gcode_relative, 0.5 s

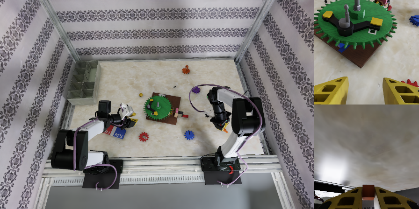R 186 -346 49, -39 -33 -86, 65 -76 0, 11. L 243 144 84, 29 -84 -46, -93 -37 9, 36. Camera -177 22 957, 50 0 -87, -2 -100 -1

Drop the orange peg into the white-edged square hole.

T1 G91 G1 X-0.1 Y-0.1 Z-0.3 A0.0 B0.0 C0.0 S0.0
T2 G91 G1 X0.0 Y0.0 Z0.0 A0.0 B0.0 C0.0 S35.4
